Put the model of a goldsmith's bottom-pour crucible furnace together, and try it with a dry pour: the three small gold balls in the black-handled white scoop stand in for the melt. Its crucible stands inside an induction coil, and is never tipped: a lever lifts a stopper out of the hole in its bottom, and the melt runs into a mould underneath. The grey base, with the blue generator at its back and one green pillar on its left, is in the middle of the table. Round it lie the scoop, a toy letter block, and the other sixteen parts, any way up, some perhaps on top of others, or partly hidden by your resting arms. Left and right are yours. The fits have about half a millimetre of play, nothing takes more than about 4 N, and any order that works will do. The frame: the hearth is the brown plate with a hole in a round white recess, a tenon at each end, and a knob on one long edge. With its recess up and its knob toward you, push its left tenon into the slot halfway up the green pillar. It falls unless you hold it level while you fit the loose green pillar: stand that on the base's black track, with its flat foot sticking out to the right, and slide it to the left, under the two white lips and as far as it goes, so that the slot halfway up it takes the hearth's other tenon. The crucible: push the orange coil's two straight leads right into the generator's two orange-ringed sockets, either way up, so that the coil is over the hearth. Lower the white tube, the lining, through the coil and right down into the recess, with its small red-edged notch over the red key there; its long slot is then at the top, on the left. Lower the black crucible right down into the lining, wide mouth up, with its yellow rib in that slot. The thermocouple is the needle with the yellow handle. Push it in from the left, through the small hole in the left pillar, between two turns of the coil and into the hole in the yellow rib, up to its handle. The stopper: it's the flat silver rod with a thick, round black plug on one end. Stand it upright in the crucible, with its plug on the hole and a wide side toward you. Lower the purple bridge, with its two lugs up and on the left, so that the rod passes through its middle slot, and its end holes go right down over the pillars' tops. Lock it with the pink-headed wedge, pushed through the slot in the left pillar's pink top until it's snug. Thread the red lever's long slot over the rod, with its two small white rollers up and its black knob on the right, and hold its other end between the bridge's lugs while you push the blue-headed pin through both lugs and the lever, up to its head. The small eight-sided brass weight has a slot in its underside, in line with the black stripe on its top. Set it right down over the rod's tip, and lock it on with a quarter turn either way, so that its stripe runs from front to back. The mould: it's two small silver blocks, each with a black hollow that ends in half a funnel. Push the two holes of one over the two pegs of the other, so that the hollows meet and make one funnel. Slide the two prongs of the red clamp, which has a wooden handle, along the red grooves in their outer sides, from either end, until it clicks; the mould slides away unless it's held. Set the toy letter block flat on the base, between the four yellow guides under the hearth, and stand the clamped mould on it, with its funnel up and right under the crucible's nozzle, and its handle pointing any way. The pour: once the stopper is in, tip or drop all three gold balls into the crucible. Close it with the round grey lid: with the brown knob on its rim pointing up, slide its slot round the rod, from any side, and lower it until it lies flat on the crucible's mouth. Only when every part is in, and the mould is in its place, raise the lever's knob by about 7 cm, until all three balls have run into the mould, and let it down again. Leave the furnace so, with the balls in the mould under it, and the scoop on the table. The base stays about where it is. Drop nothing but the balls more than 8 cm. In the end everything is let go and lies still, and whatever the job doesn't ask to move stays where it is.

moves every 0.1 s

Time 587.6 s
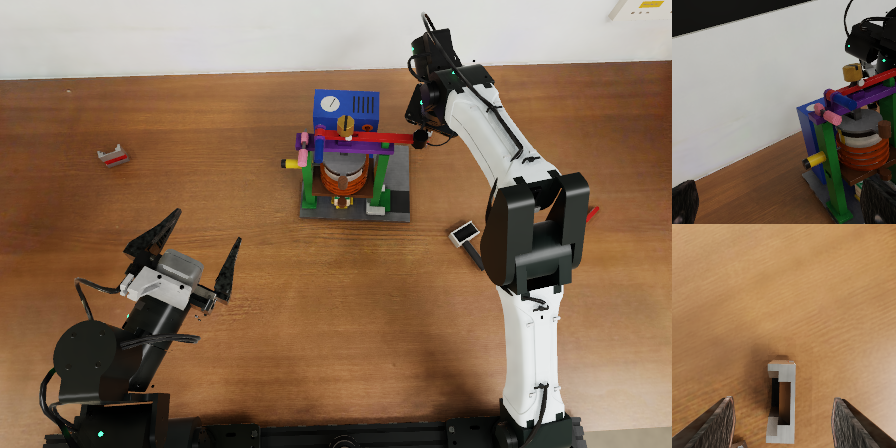C568 R549679378518588545592502460046 L459627299538501593590524463082

R495505499
R495506499
R495506498
R498506498
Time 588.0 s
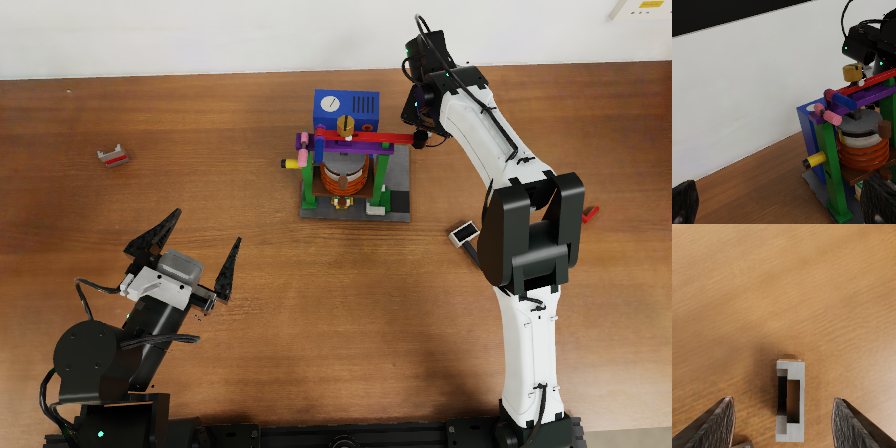C568 R547679378519587545592501460046 L459627299538501593590524463082

R501505499
R502504499
R502504498
R501502499
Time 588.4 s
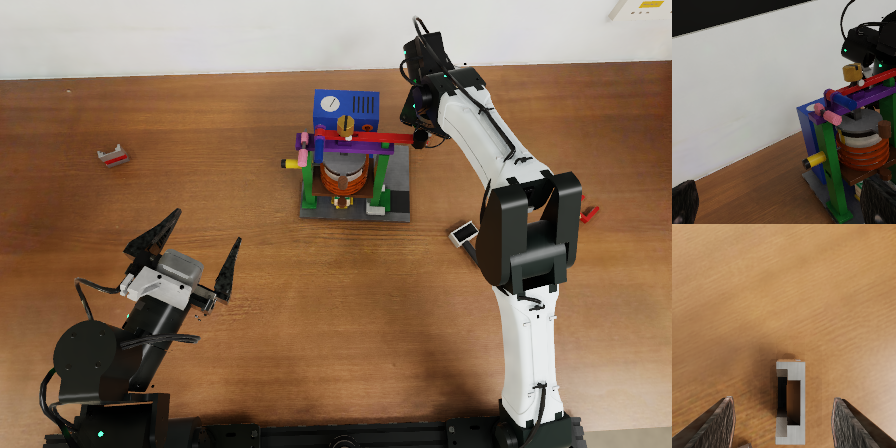C568 R547680378520587545591500459046 L459627299538501593590524463082

R501501499
R501501499
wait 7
R504504501
R507508503
R506514505
R508518506
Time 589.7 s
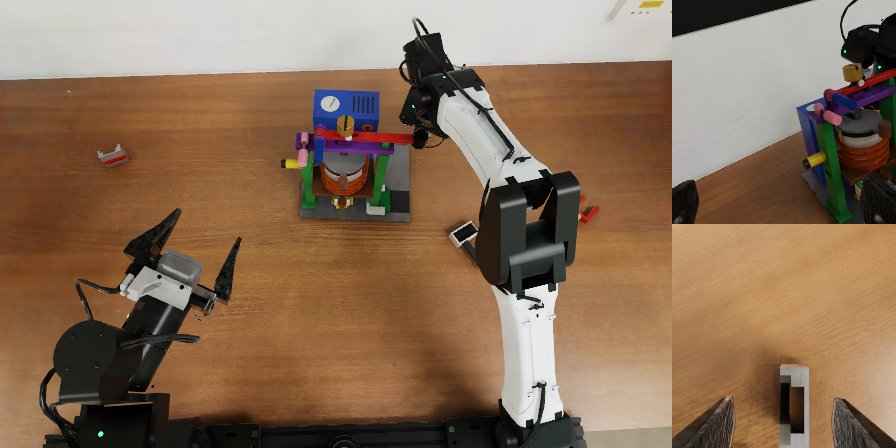C568 R547681379520587546591500459046 L459627299538501593590524463082

R509519505
R508515505
R506510506
R505508506
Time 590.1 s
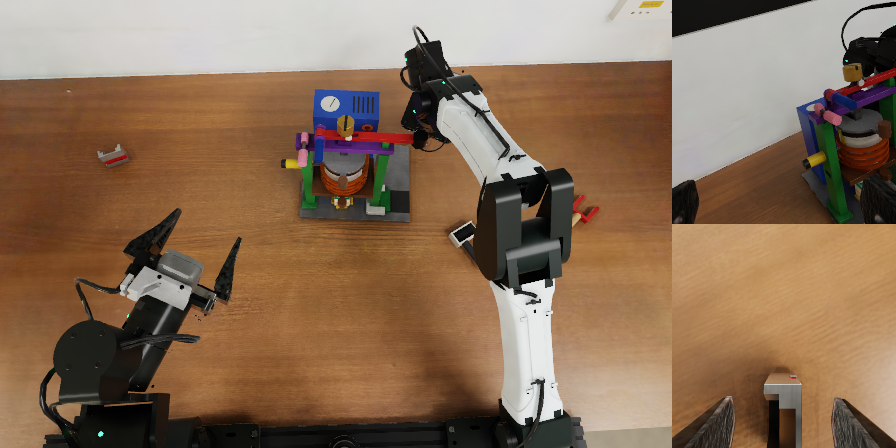C568 R549687380521587544591499459046 L459627299538501593590524463082

R504507508
R504504509
R503501509
R503498509
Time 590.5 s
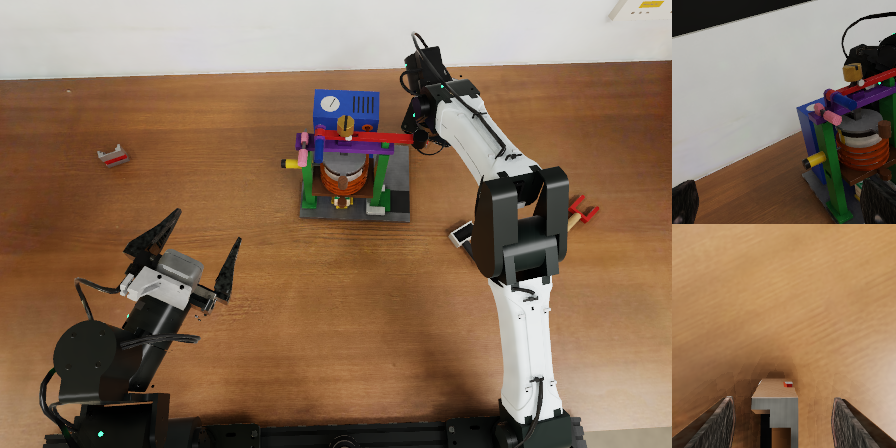C568 R550691380522588542591497459046 L459627299538501593590524463082

R502494510502499502500
R501492510503499502500
R501491509503499502500
R502492507
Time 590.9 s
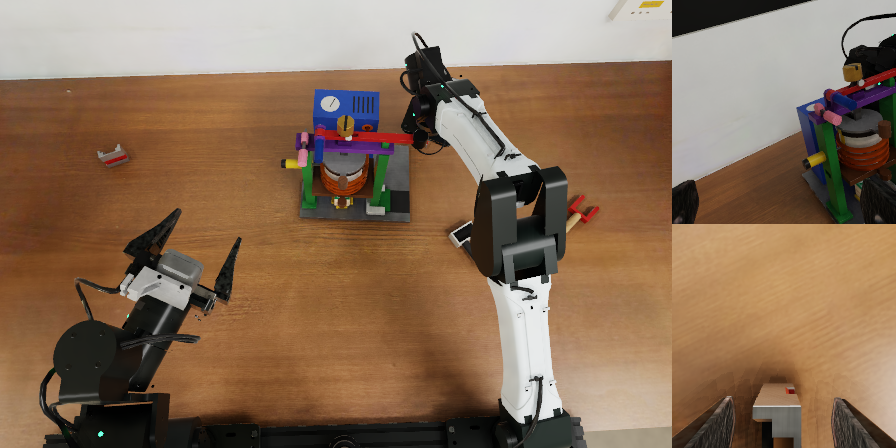C568 R550691380521588542591498459046 L459627299538501593590524463082

R502492507
R501492507
R500493506502500501460
R499496504501500500460
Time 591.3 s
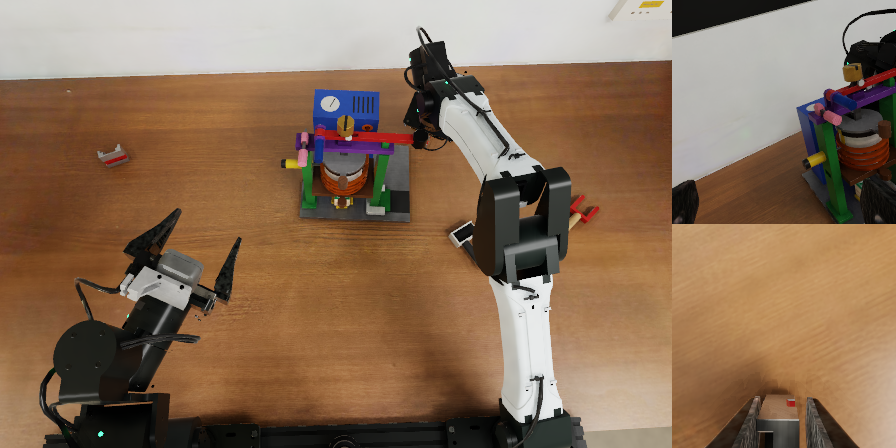C568 R551689382520587545591500459019 L459627299538501593590524463082

R499500501500500500478
R500503498499500500485
R500502498499500500485
R500501498499500500485
R500501498
R500501498
R500501498
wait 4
R500496499 L505502502498503501491
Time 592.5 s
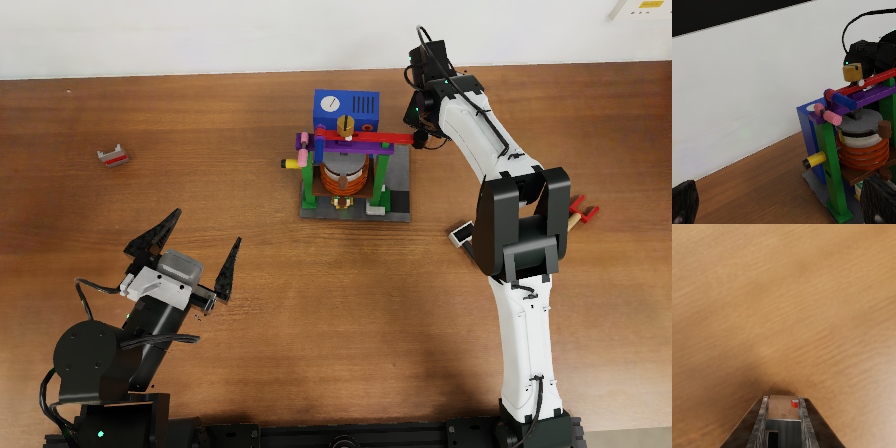C568 R550689382520587545591500459016 L459627299538501593590524463080

R500491499 L510504504497505502491
R500481500 L520508508494511505500
R499471503 L528508510492516507500
R499466503504499503490 L535506510492520509500
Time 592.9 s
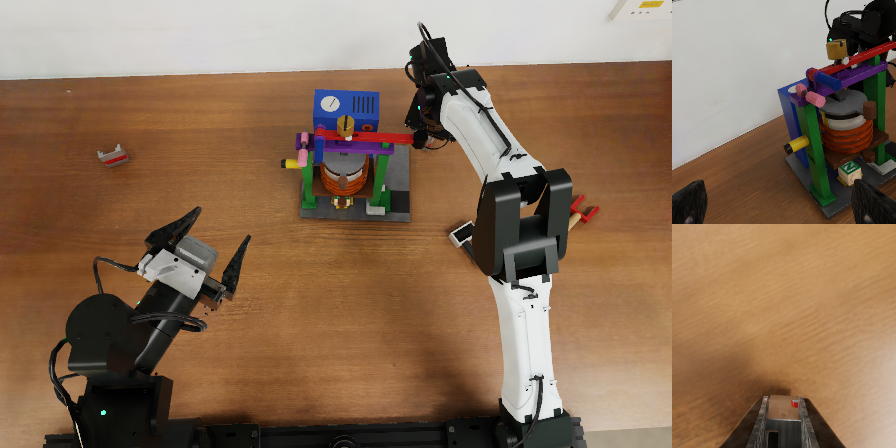C568 R551687379520590539591497459016 L464632303545513588586522453074

R500464503506498506490 L539504509494522509500
R501462490504495511490 L541505507495524508500
R503453480504493516490 L541507506495524508500
R502444474506491519490 L540507503495524507500
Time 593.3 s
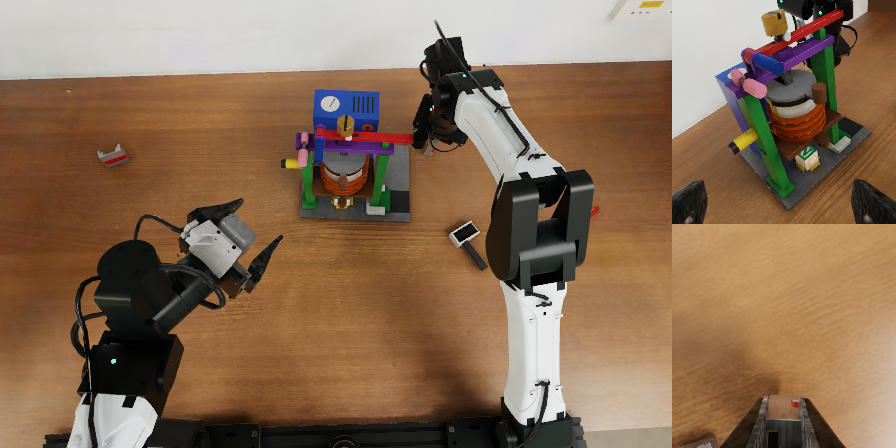C568 R552684374509593537592506462016 L475639307561528574572520433074

R498442471508490521490 L539507502496524506500
R494453475507491517490 L531500501500519504500
R490462472506490517490 L530501500500519503500
R489468468506489517490 L531504499499519503500
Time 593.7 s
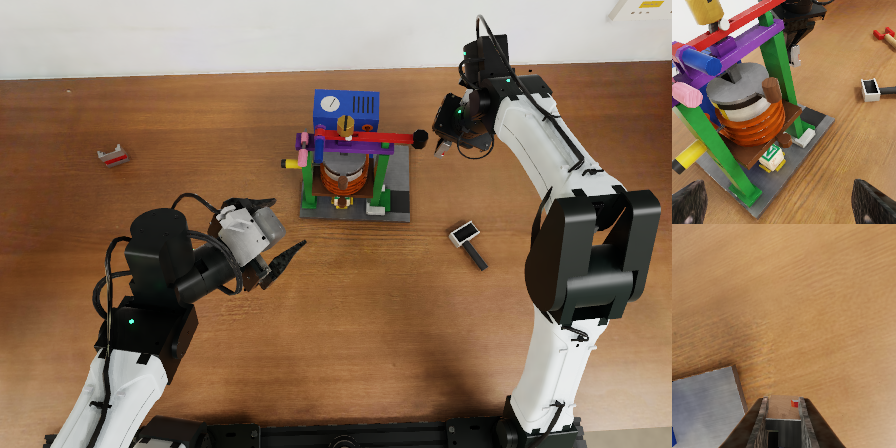C568 R553674364491591539592523468016 L484644308571536560558518420074

R491470467505490516490 L530504499498519502500
R489467467508491517490 L532507498498520502500
R485466465511491519490 L535508497498521501500
R484471469509492516490 L531506497499519500500
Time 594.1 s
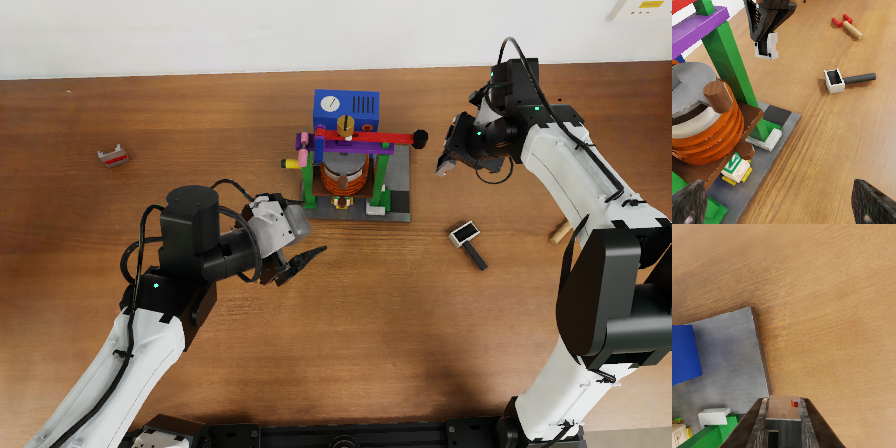C568 R551669353474587541589538475016 L492650308579543544543513411074

R479476469509492518490 L532509495498520500500
R475481468511493520490 L536511494497522500500
R479485472508494517490 L530507494498518499500
R478485469507495517490 L529508493498518498500
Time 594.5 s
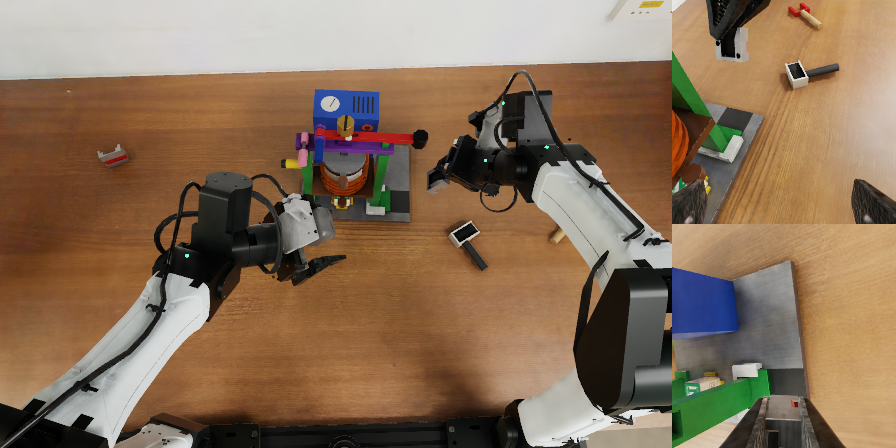C568 R546668344458579545583553484016 L501656307584547527528507404074

R477484468509495518490 L531509492498518497500
R479485466507496517490 L531509493498517497500
R479486463507495518490 L528509493498514497500
R479487461507494518490 L528505496500511497500
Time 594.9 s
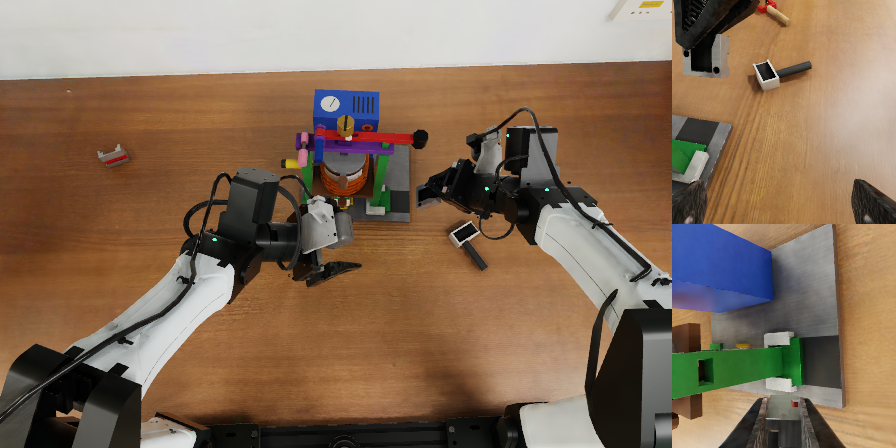C568 R542667336447570548576564491016 L507661306587548515516502401074

R480489458506493518490 L527504497500510497500
R482489461505493516490 L522502498501507497500
R484489465505494514490 L516498499501505497500
R486490469504495513490 L513496499501504497500
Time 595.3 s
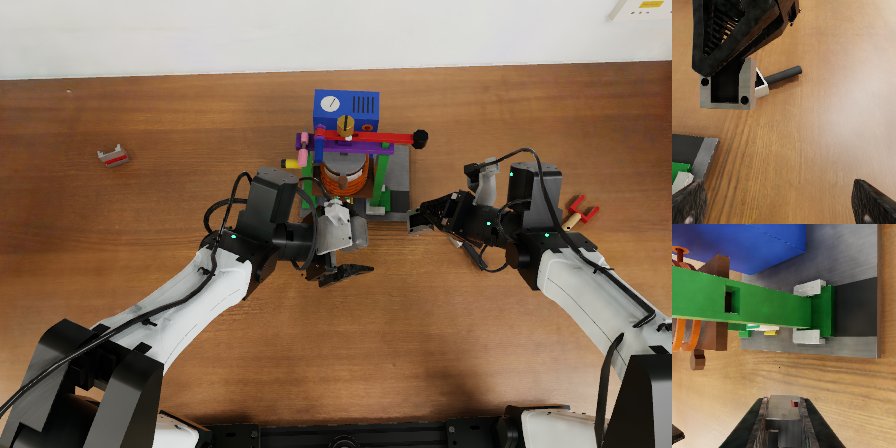C568 R537667323434558548566576498016 L513664305588547510510503401074

R488490474504495511490 L512497499500503498500
R490491477504496509490 L511498500499503498500
R492491482504496508490 L510498500499502498500
R493491485503497507490 L508497501
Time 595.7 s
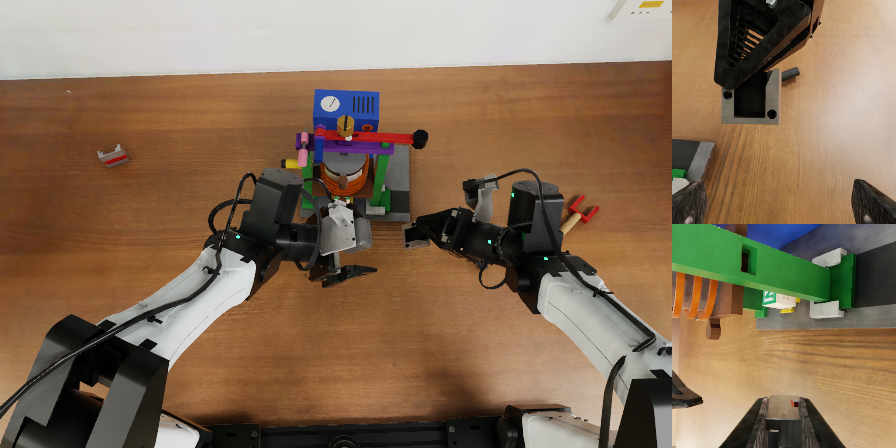C568 R534667317429553547560580501016 L514664305588547510509503400074

R494491487503497506490 L507496501
R495491486503497505490 L507497500
R495491487504497505490 L507497500
R495492487504498505490 L506497500
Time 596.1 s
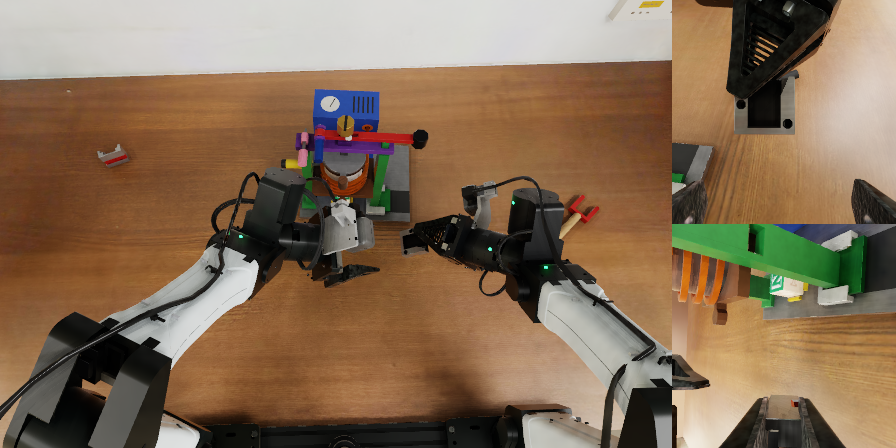C568 R533667314427551546558582502016 L516664305588546509509502400074

R496492489504498505490 L503497500
R496492491503498504490 L502497500
R497491494503498504490 L501498499
R497491495503499503490
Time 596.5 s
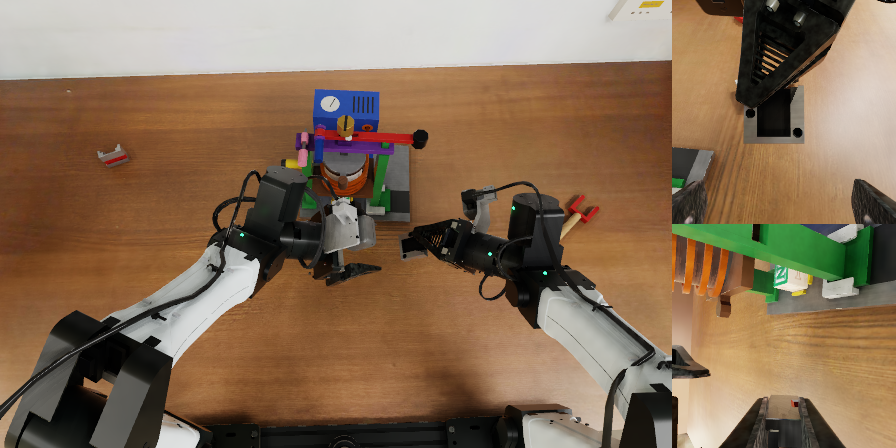C568 R533667313426549545556583503016 L516663305589546508508502400074

R498492495503499503490
R498492495503499502490
R498493496502499502490
R499496498
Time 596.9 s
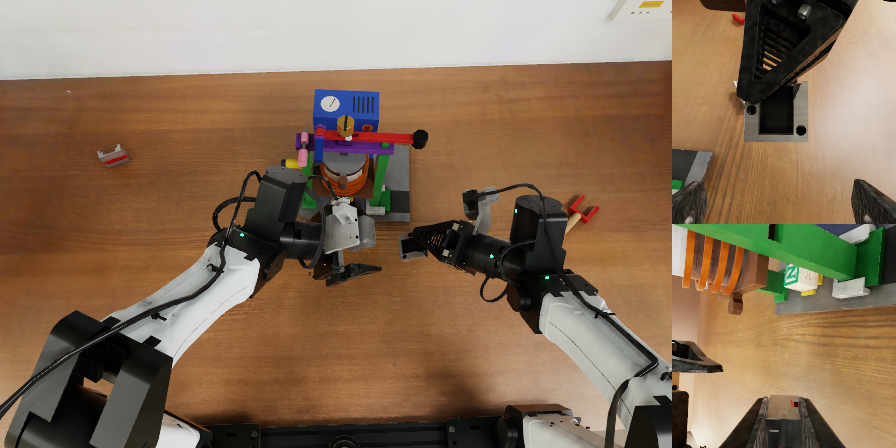C568 R532665312424547546555583506016 L516663305589545508508502400074

hold
hold
hold
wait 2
L505502501
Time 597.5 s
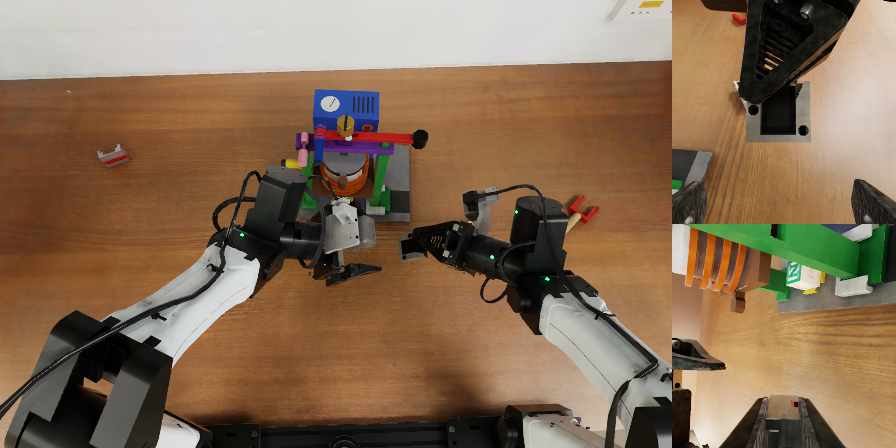C568 R532665312424546546554584505016 L516663305589545508508502400074

L511504502
L517508503500500500500
L518510503
L516511504
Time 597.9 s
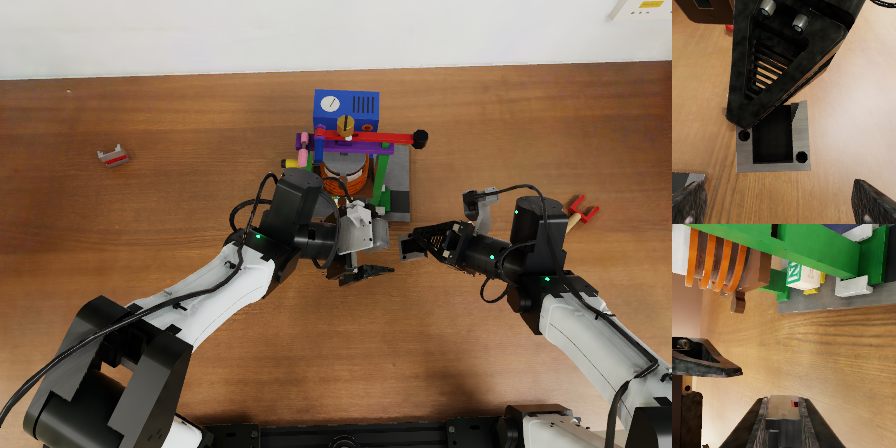C568 R532665312424546546554584506016 L522665305590543506505504400074

L511509505498497502500
L509508506498497502500
L507507506499497502500
L507507505500497502500
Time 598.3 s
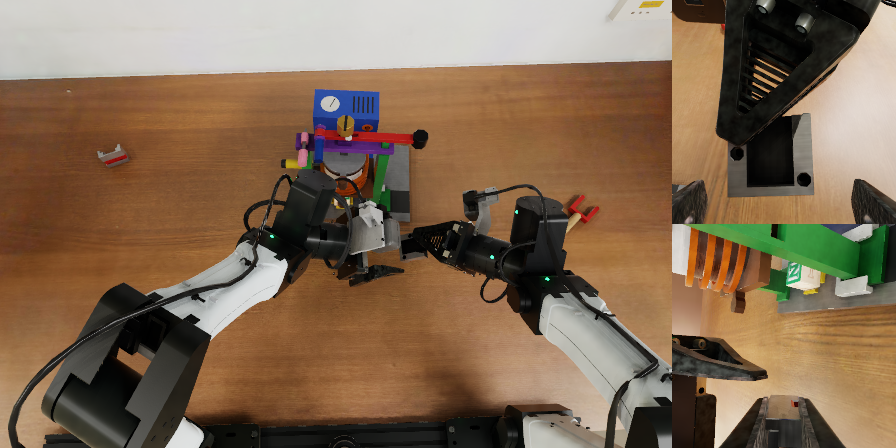C568 R532665312424546546554584506016 L526667305590543505504502400074

L506507505500497502500
L506507505500497502500
L504506505500497502500
L503506505499497502500
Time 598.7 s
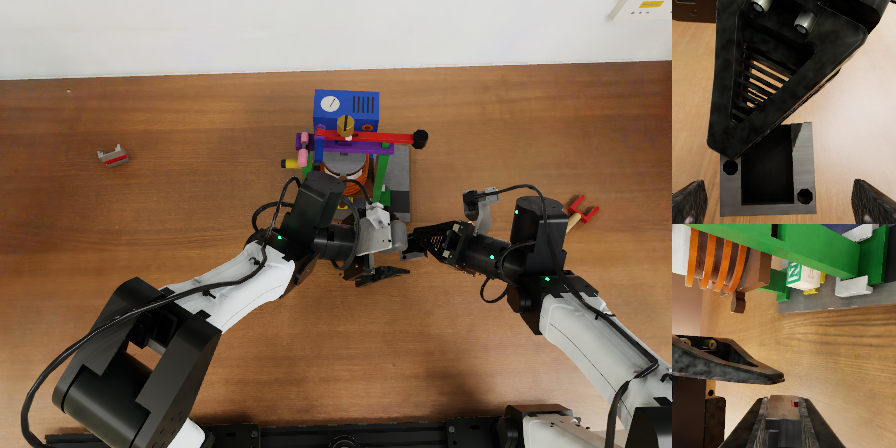C568 R532665312424546546554584506016 L529668305590543505504502400074

L502505505500497502500
L501504505500497502500
L500503504500497502500
L499503505500497501500
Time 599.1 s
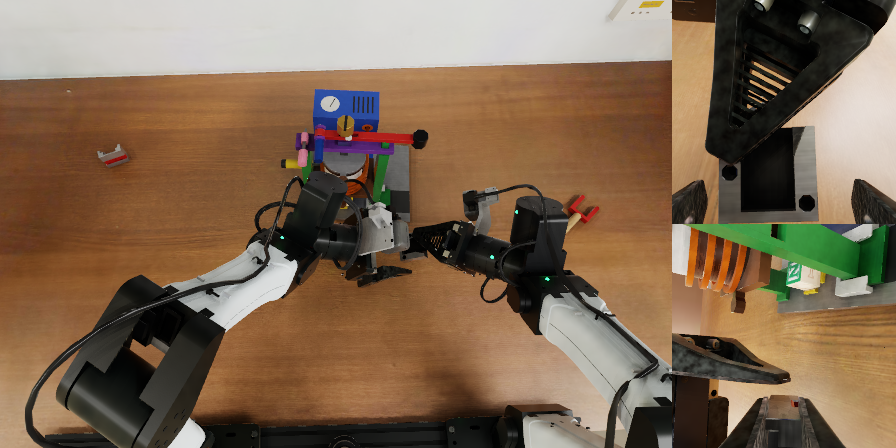C568 R532665312424546546554584506016 L529668305590543505504502400074

L499503505500497501500
L498504504500497502500
L498504503500498502500
L499502502500498501460
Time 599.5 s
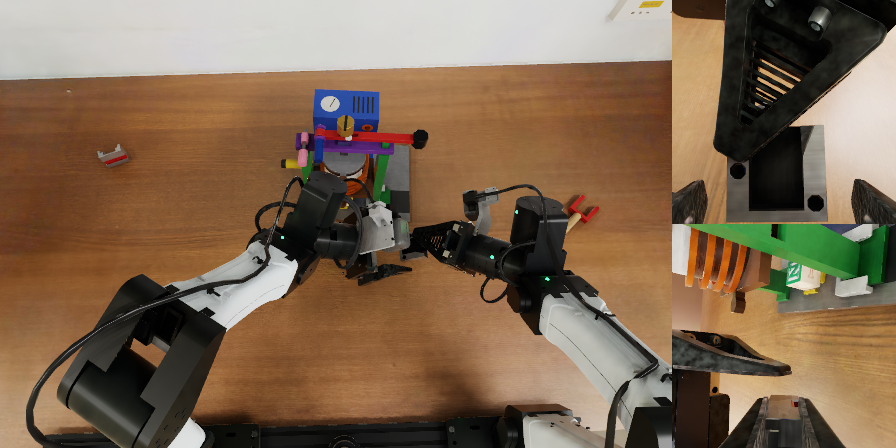C568 R532665312424546546554584506016 L529668306590544507506502400063

L499502501500499501460
L499501500500499501460
L499501500500500500460
L499501500500500500460
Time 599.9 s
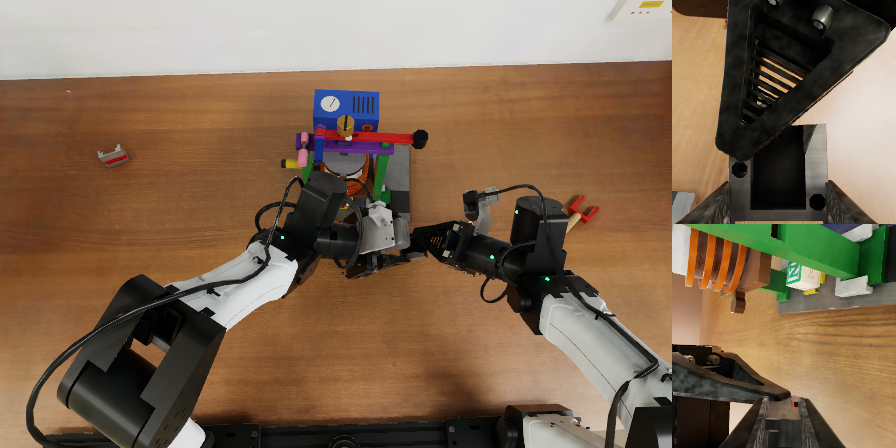C568 R532665312424546546554584506016 L529669306589544507507502400044

L499501500500500500460
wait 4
R500500500500500500514
R500500500500500500512
R500500500500500500510
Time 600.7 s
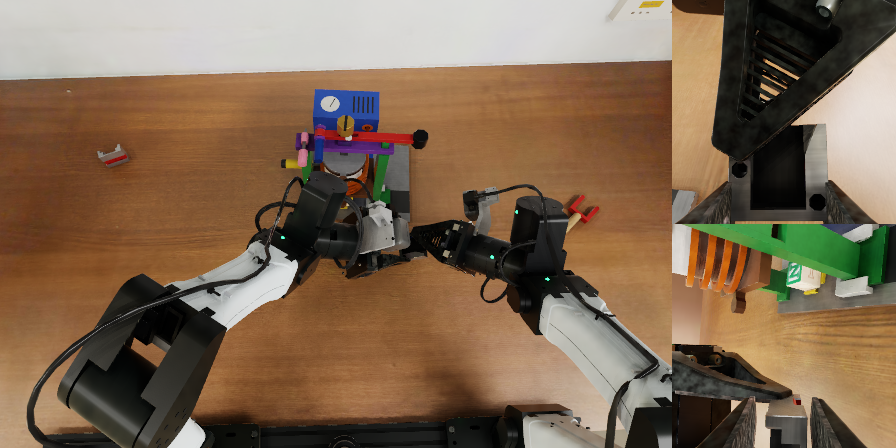C568 R532665312424546546554584506027 L529669307589544507507503400044

hold
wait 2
R504498497
R508496495
R518490488 L494503499501501503490
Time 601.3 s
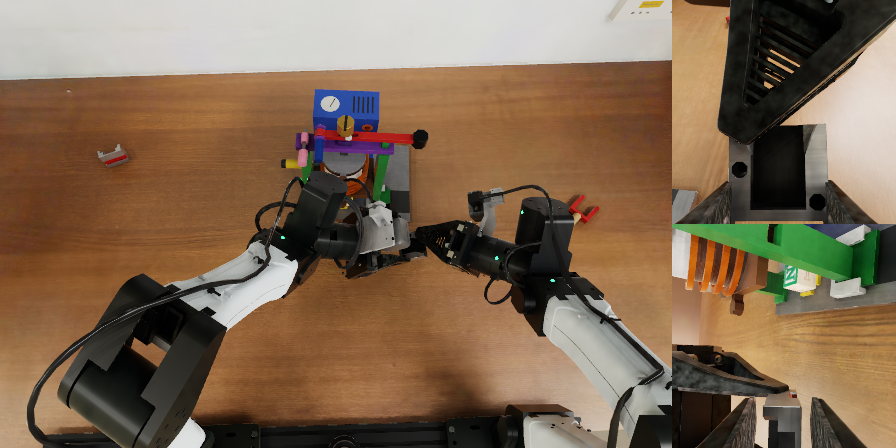C568 R535665311425547546555584503027 L529669306589545507507502400044

R525484482 L488506500502501505490
R518483487504497500500 L490505500503501505490
R512479493508495500500 L480506501507503509490
R510478494507495500500 L470510497509506514490
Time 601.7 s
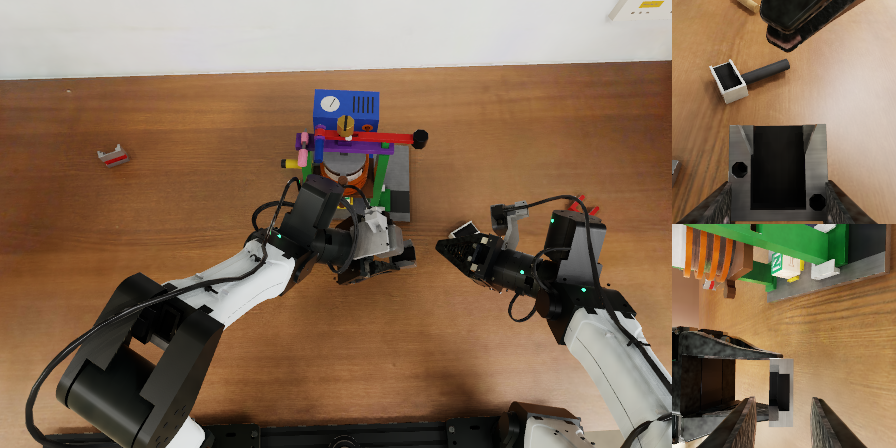C568 R542663304426549546554584499027 L524675303584554503505497400044

R508480498506496500500 L475502502511506510490
R503481504508496500500 L475492503516509508490
R499485505507496500500 L472490499516512510490
R499488504504497500500 L475487500515511508490
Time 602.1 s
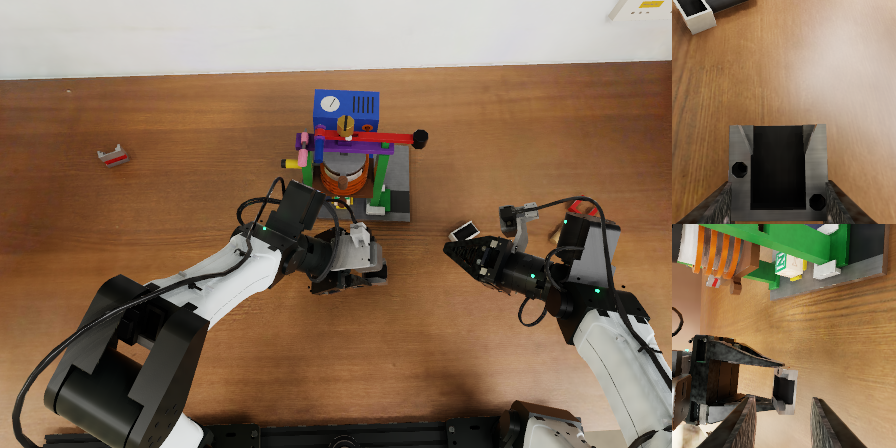C568 R544661303425548546555584502027 L513681299575566496498497400044

R499488504504497500500 L475485500517514507490
R499488505504498501500 L472485494515516508490
R499491504503498501500 L475485495514515506490
R499495502 L475483494514517505490
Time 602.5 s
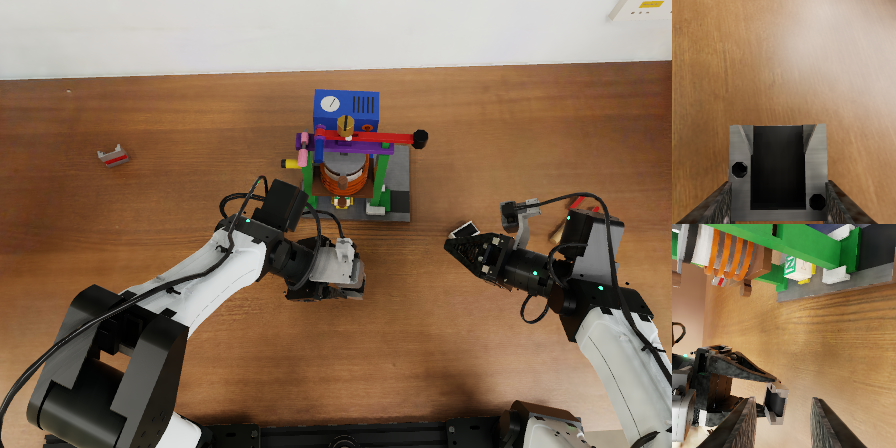C568 R544659304424546546555584506027 L503682293567574488485498401044

R500497502 L472483490512519506490
L476483493511517504490
R500502500 L483493509512516506490
R500503500 L486502520511516509490
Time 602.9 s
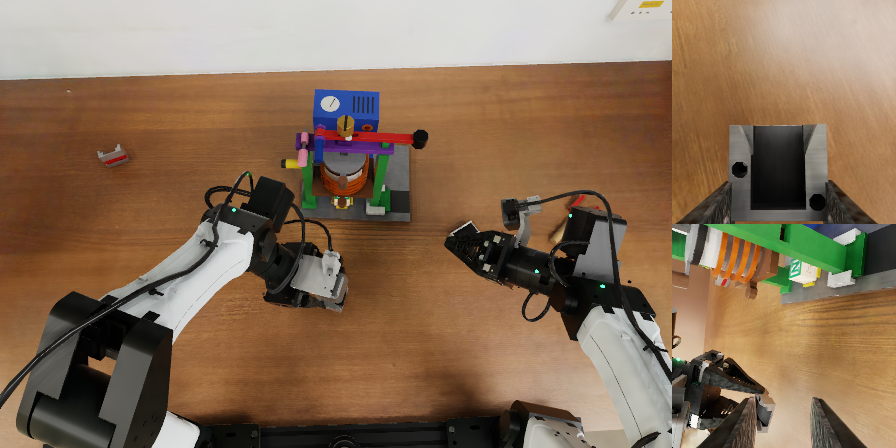C568 R544658305424545546554584507027 L496680289560578481472498404044

R500503500 L491513525509513510490
R500503500 L493522522506510510490
L495520518504507508490
L498512515504505506490
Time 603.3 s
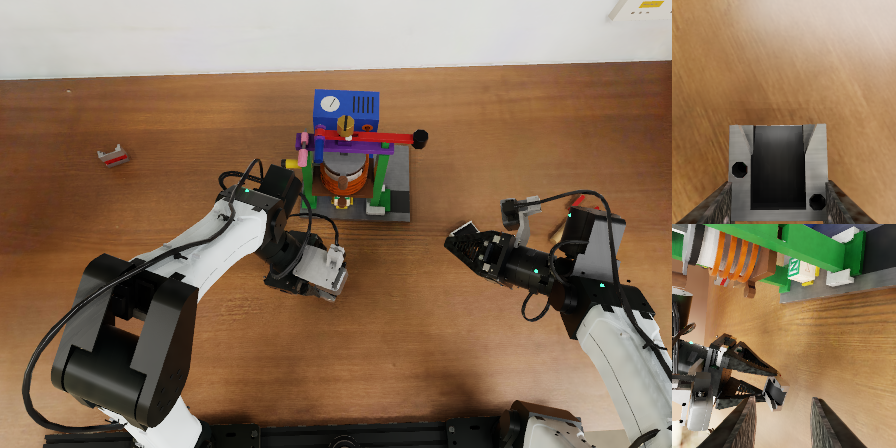C568 R544658305424546546554584507027 L494687296549585479462498407044

L499509511503504503490
L500508508503503501490
L501508507503502500490
L501506505
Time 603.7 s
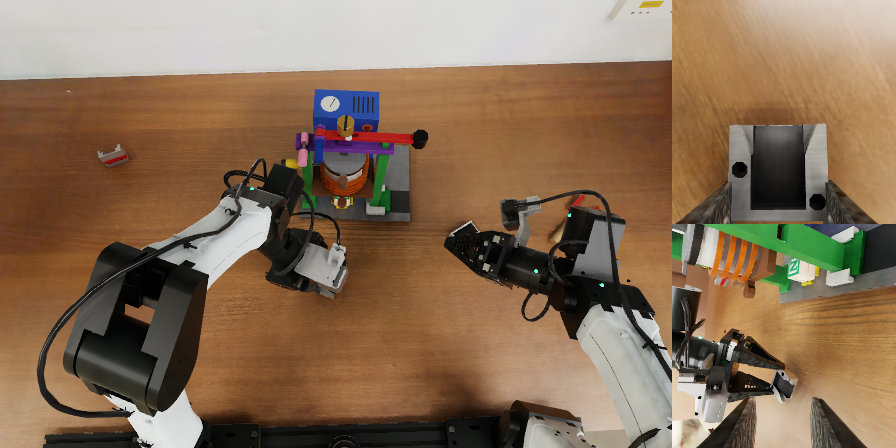C568 R544658305424546546554584506027 L494690298547586480461500408044

L500507502
L499509500
L498510498
L498509496
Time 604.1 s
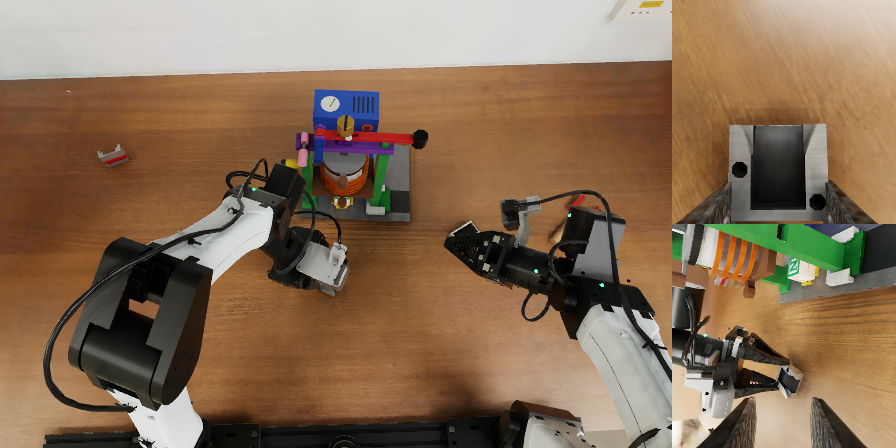C568 R544658305424546546554584506027 L494692300548586481461502408044

L498508495
L498506494
L497505494
L497504494
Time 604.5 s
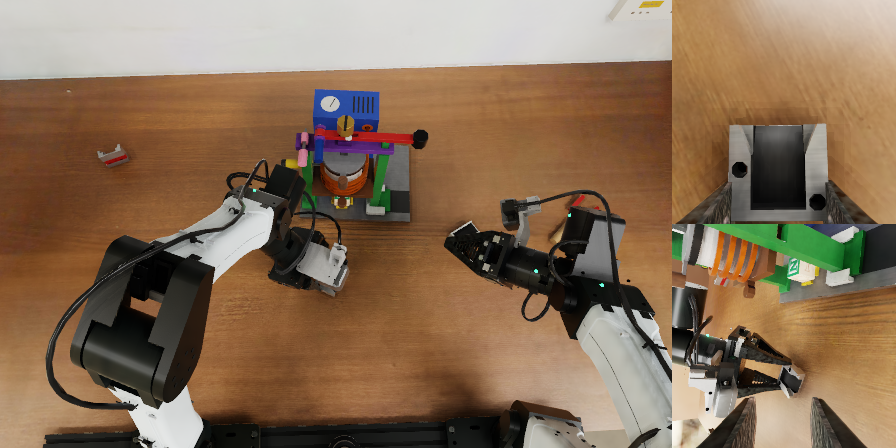C568 R544658305424546546554584506027 L494693300547586481461502408044

L497504495
L498504495
L498503496
L499502497
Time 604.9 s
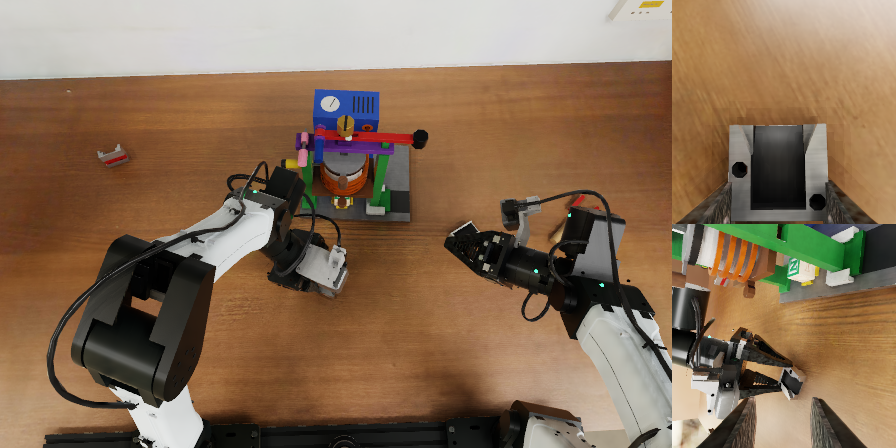C568 R544658305424546546554584506027 L494694299547586481460501408044

L499501498
hold
hold
L500500499499500501522
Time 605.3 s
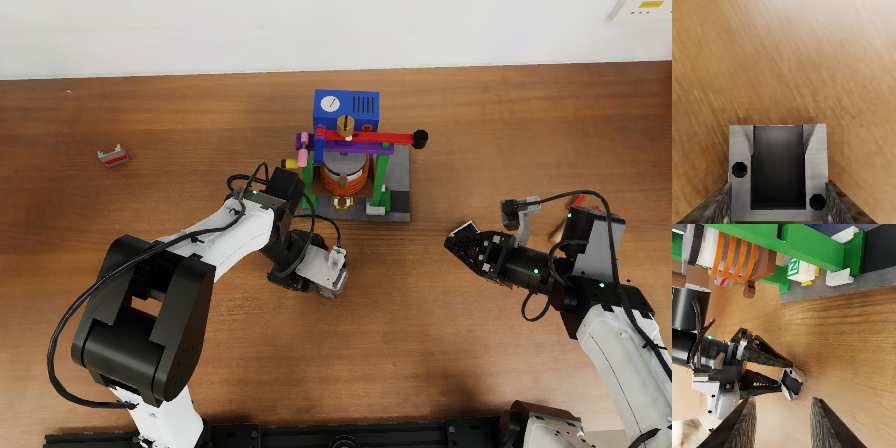C568 R544658305424546546554584506027 L494694299547586480459501409045

L500500499499500501522
L500500501500500500519
hold
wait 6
L498496502
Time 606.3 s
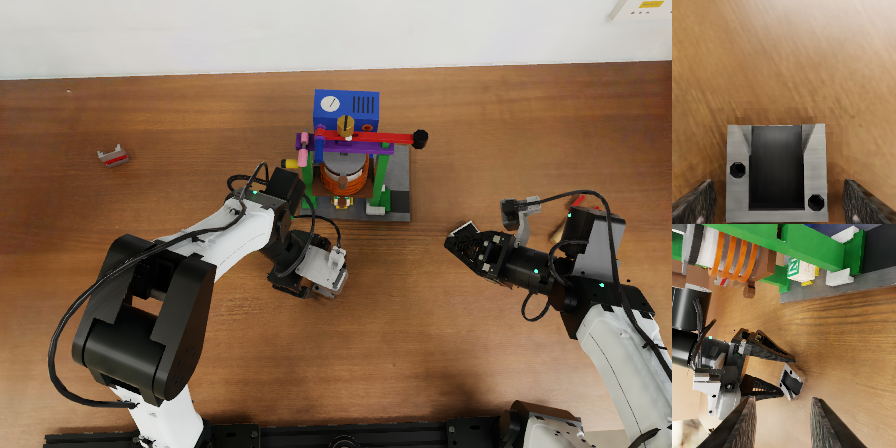C568 R544658305424546546554584506027 L494694298547586480459500409065

L496493504
L492483507
L488474513503499499500
L483470520506495499500
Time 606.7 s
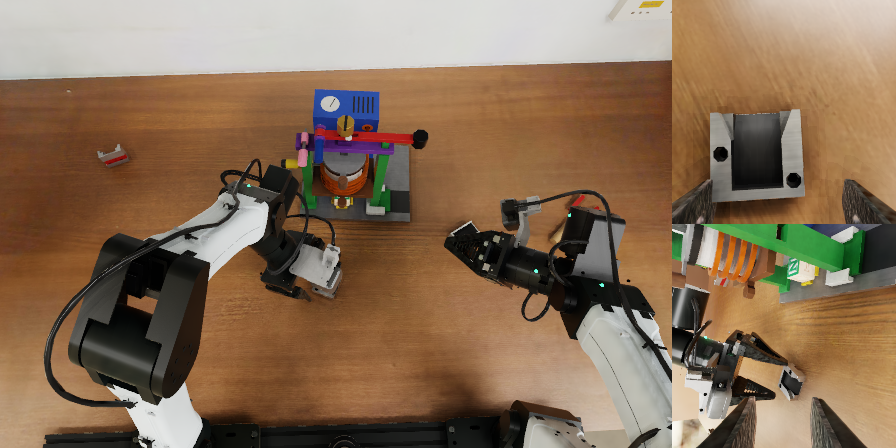C568 R544658305424546546554584506027 L490692297545586475460495408065

L481469525508491498500
L478473528510485498509
L477478530510480498509
L475483527508476498500
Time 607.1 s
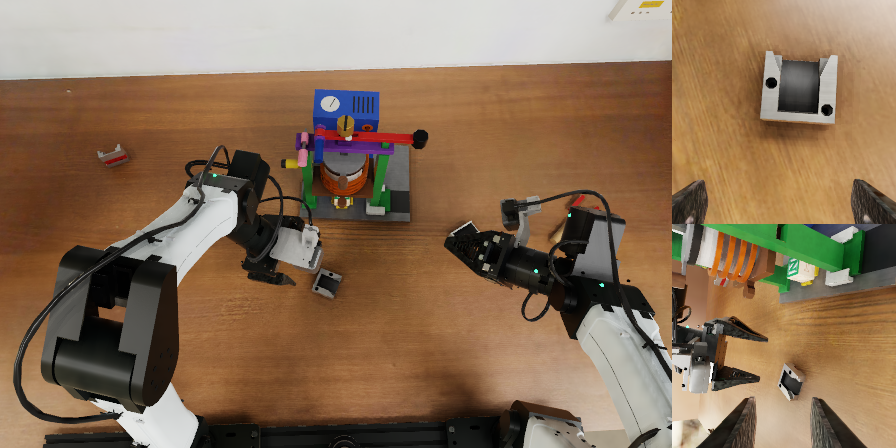C568 R544658305424546546554584506027 L482687305549586489474502403073

L473489520505474498500
L472490516503473498500
L471489515503473497500
L471488514503473496500
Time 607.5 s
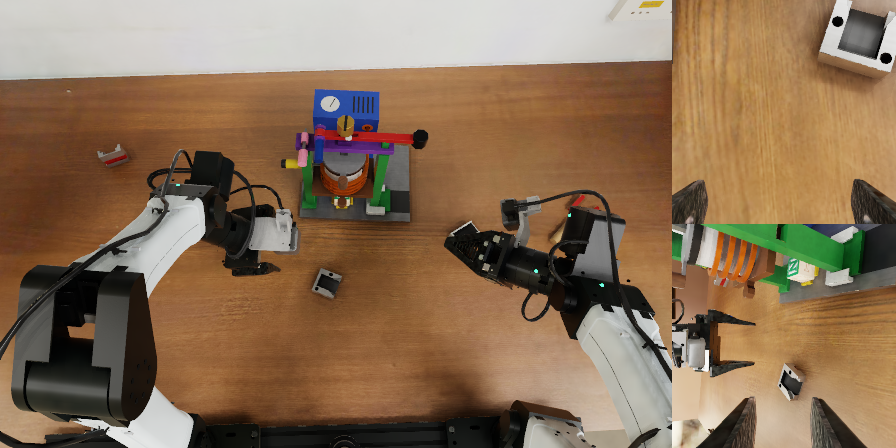C568 R544658305424546546554584506027 L473686312551586506500507400073

L470488513503473496500
L470487512503473495500
L470486511504473495500
L470486510504473494500
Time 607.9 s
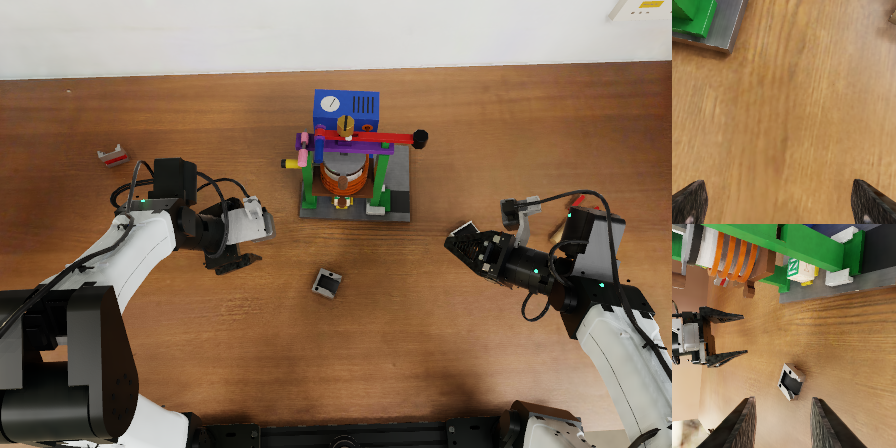C568 R544658305424546546554584506027 L462686316549584524527511404073

L470486509504473494500
L470490513504473495500
L470492517503473496500
L469496521502473497500
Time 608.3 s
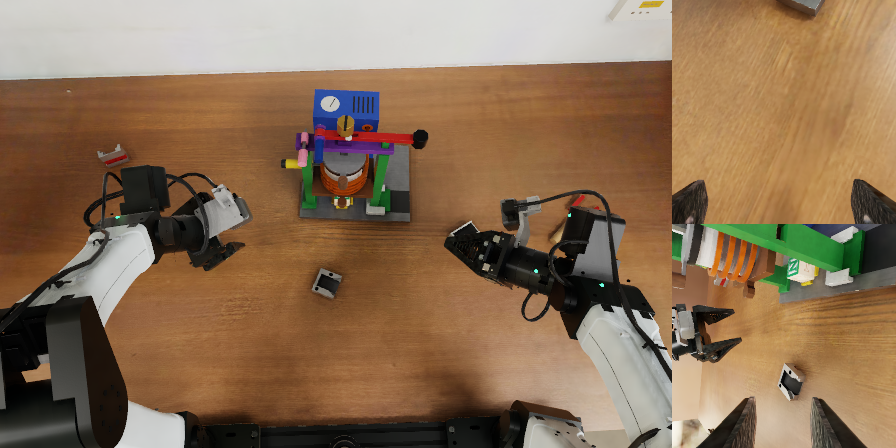C568 R544658305424546546554584506027 L451684322543581540551515415073

L467499524502472498500
L466503524501471498500
L466508522499471498500
L464509520499470497500
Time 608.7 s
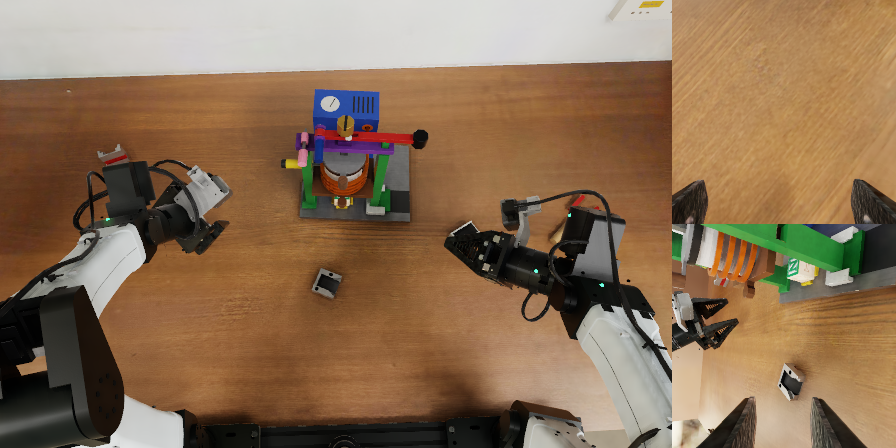C568 R544658305424546546554584506027 L441685331531578554571519432073

L463507521501470497500
L461503522503470496500
L461503520503471495500
L461502518504471495500
